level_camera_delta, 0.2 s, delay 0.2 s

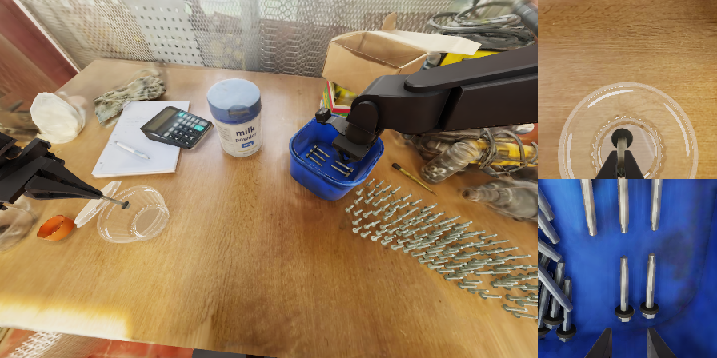R 205 340 273, 13 99 8, 68 -15 72, 20. L -309 271 133, 74 67 -7, -9 0 -100, 4. Base. Camera 410, 1 85 52, 100 -1 0

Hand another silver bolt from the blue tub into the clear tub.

R501505502500501499501 L500501505502499499496 B500500500
